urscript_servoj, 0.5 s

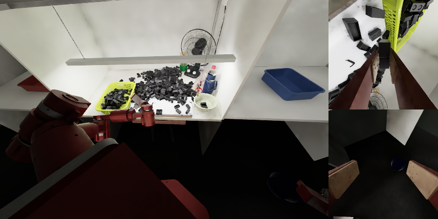R joints 118 -77 -86 -77 19 52 -10, 592 -396 -26, 76 2 -65, 2 -100 0, 74. L joints 57 58 -38 -107 14 122 139, 395 600 106, 29 78 -55, -27 62 73, 15. Base. Head 42 50. Camera 110 51 663, 46 47 -75, 66 -75 -6
servoj([2.0573, -1.3393, -1.5063, -1.3506, 0.3236, 0.9063, -0.1733]) # right
rq_move(0) # right
servoj([0.9916, 1.0189, -0.6627, -1.8672, 0.2466, 2.1272, 2.4312]) # left
rq_move(203) # left
set_base([0.000, 0.000, 0.0000])
set_head([0.7327, 0.8732])

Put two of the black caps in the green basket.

servoj([1.0602, 0.8554, -1.5070, -1.8554, -0.4073, 2.0270, 2.5157]) # left
rq_move(255) # left
set_base([0.000, 0.000, -0.0019])
set_head([0.7318, 0.8720])
